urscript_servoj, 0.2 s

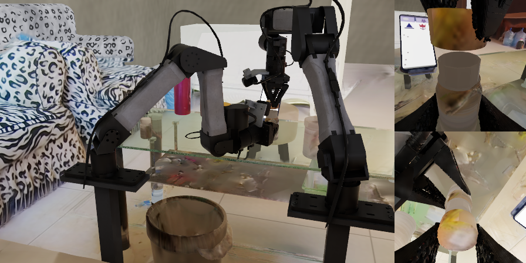R joints 26 131 129 -86 0 -87, 404 -83 124, 3 1 -100, 92 38 4, 39. L joints -50 140 55 85 -26 1, 397 -80 45, 91 -41 -1, -41 -91 0, 43. Camera -756 -209 412, 90 29 -32, 31 -95 0
servoj([0.4526, 2.2820, 2.2526, -1.4984, 0.0063, -1.5196]) # right
rq_move(148) # right
servoj([-0.8754, 2.4521, 0.9649, 1.4915, -0.4535, 0.0125]) # left
rq_move(139) # left

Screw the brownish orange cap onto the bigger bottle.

servoj([0.4525, 2.2914, 2.2648, -1.4993, 0.0083, -1.5155]) # right
rq_move(255) # right
servoj([-0.8754, 2.4538, 0.9659, 1.4646, -0.4539, 0.0124]) # left
rq_move(255) # left
